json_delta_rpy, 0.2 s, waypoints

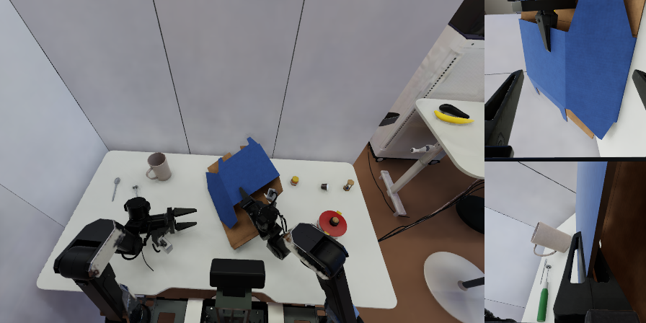R 396 -1 122, 86 51 -3, 23 -44 -87, 2. L 284 166 104, 28 -95 -12, -4 12 -99, 96. Camera -45 -3 853, 62 1 -78, 5 -100 3

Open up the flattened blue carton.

{"right": {"position": {"x": 0.9, "y": -8.6, "z": 12.1}, "rotation": {"roll": -5.6, "pitch": -2.8, "yaw": 6.2}, "grip": 0.00}, "left": {"position": {"x": -0.2, "y": -0.3, "z": 0.0}, "rotation": {"roll": 0.0, "pitch": 0.1, "yaw": 0.0}, "grip": 1.00}}
